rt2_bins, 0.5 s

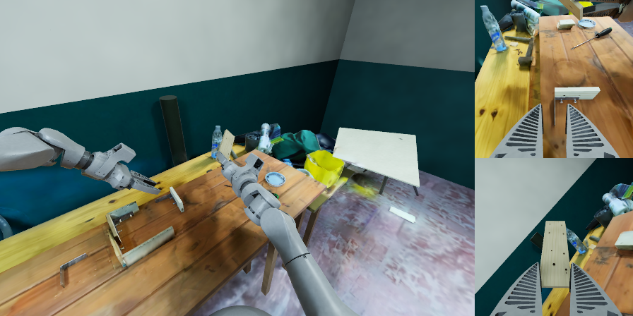R 565 72 152, 92 36 -15, 14 -66 -74, 56. L 462 347 82, 37 -52 -77, -82 -57 0, 43. Base. Camera -105 27 597, 83 -1 -55, -1 -100 1

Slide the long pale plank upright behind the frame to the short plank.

0 128 128 128 128 128 128 223 200 66 177 82 113 170 161 128 128 128
